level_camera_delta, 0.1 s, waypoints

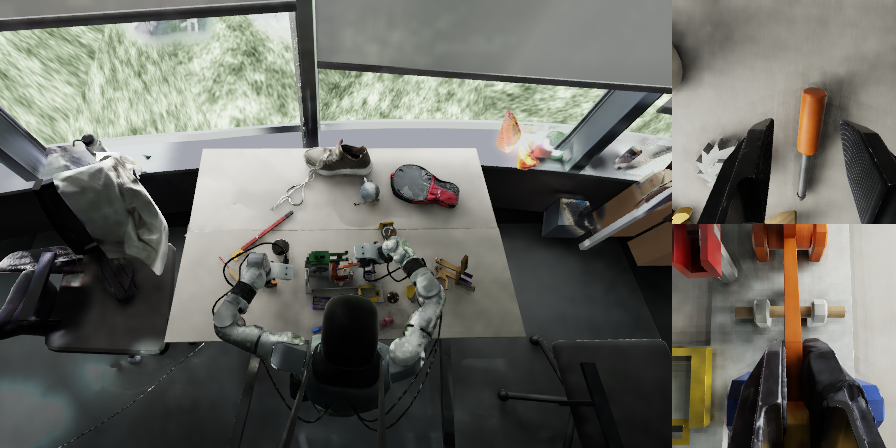R 108 1092 411, -60 80 -3, -6 0 100, 9. L -191 1117 358, 8 100 1, -2 1 -100, 36. Camera 1154, 2 89 46, 100 -2 0

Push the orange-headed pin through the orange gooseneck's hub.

R500500500500500500491 L499509498499500500501
